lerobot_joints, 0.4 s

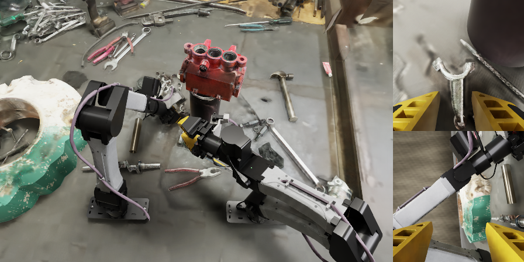R joints 48 42 18 15 -8 90, 190 14 231, 55 82 -15, -10 -11 -99, 57. L joints -11 114 57 -3 28 37, 402 71 14, 35 -55 -76, -83 -55 1, 34. Camera -183 -32 854, 51 1 -86, 3 -100 0
{"right_j1.pos": 47.6, "right_j2.pos": 42.3, "right_j3.pos": 18.1, "right_j4.pos": 15.4, "right_j5.pos": -8.4, "right_j6.pos": 89.9, "right_grip.pos": 61, "left_j1.pos": -11.5, "left_j2.pos": 113.7, "left_j3.pos": 57.5, "left_j4.pos": -3.1, "left_j5.pos": 28.3, "left_j6.pos": 36.8, "left_grip.pos": 36}

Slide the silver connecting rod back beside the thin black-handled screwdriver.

{"right_j1.pos": 47.6, "right_j2.pos": 42.3, "right_j3.pos": 18.1, "right_j4.pos": 15.4, "right_j5.pos": -8.4, "right_j6.pos": 89.9, "right_grip.pos": 62, "left_j1.pos": -11.0, "left_j2.pos": 111.5, "left_j3.pos": 57.8, "left_j4.pos": -5.4, "left_j5.pos": 28.9, "left_j6.pos": 37.3, "left_grip.pos": 37}
